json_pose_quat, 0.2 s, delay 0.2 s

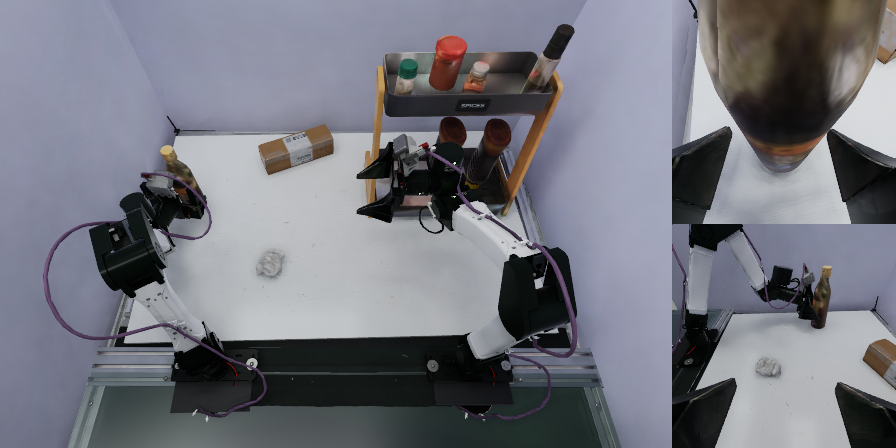R 326 -40 269, 2 100 0, 100 -2 -2, 94. L 460 449 69, 97 -18 -18, -18 -98 3, 95. Camera -161 19 949, 51 0 -86, 0 -100 0
{"right": {"position": [0.326, -0.040, 0.269], "rotation": [0.500, -0.510, -0.492, -0.497], "gripper": 0.094}, "left": {"position": [0.460, 0.449, 0.069], "rotation": [0.068, 0.767, -0.060, 0.635], "gripper": 0.095}}

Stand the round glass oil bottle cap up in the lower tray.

{"right": {"position": [0.326, -0.040, 0.270], "rotation": [0.500, -0.511, -0.491, -0.498], "gripper": 0.095}, "left": {"position": [0.466, 0.445, 0.071], "rotation": [0.065, 0.763, -0.066, 0.639]}}
